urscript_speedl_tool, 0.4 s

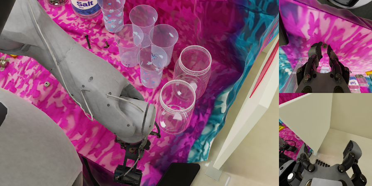R 329 621 189, 12 27 96, 99 0 -13, 121. L -20 951 301, 0 100 0, -97 0 22, 14. Camera 971, 0 89 45, 100 0 0

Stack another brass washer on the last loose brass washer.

speedl(in_tool([0.000, 0.000, 0.000, 0.00, 0.00, 0.00]), a=5) # right
rq_move(0) # right
speedl(in_tool([-0.003, 0.001, 0.006, 0.00, 0.00, 0.01]), a=5) # left
rq_move(255) # left
